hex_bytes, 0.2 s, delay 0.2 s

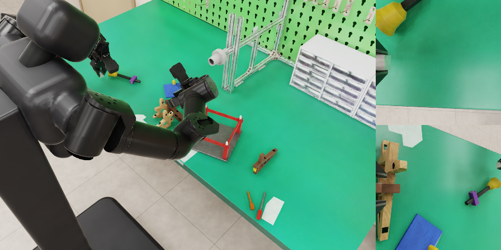R -59 974 1075, -51 71 49, 70 0 71, 29. L -421 1002 1310, -17 97 20, -77 0 -64, 20. Camera 1057, 1 72 69, 100 -1 0

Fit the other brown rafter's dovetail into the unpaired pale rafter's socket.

8097FE67E7EA7AF7E2B89800800800800800800FFF
